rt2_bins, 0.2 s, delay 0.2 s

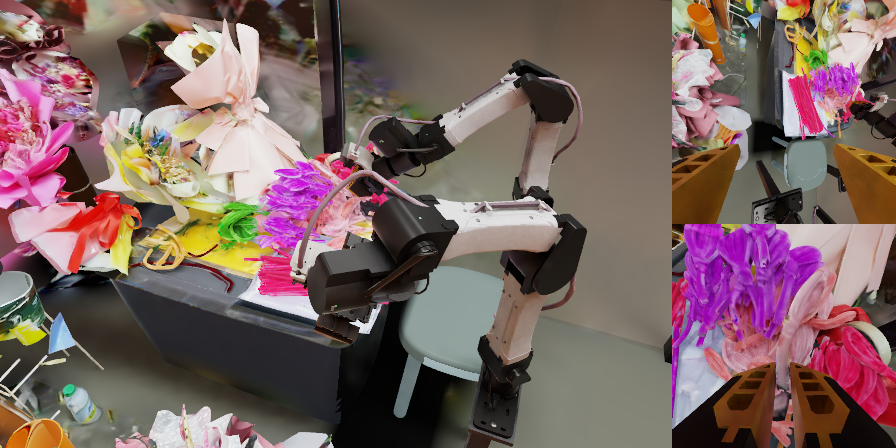R 433 -121 123, 77 4 -64, 20 -96 18, 11. L 288 351 320, 56 -35 -75, 1 -90 43, 94. Camera 99 824 931, 27 -68 -68, -93 -36 -1

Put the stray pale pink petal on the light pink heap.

0 129 127 123 128 128 128 255 128 128 128 128 128 128 0
